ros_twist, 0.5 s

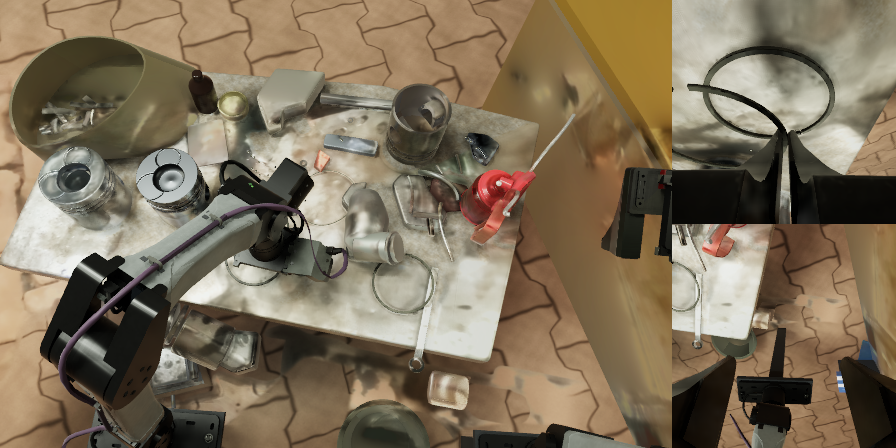R 274 -344 305, 44 4 -90, 2 -100 -3, 87. L 297 187 43, -1 1 -100, -99 17 1, 4. Camera 45 36 888, 36 1 -93, 7 -100 2

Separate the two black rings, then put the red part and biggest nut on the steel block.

right_twist: {linear: {x: 0.000, y: 0.000, z: 0.000}, angular: {x: 0.00, y: 0.00, z: 0.00}}
right_gripper: {position: 0.087}
left_twist: {linear: {x: -0.047, y: 0.061, z: 0.005}, angular: {x: 0.00, y: 0.00, z: 0.04}}
left_gripper: {position: 0.000}
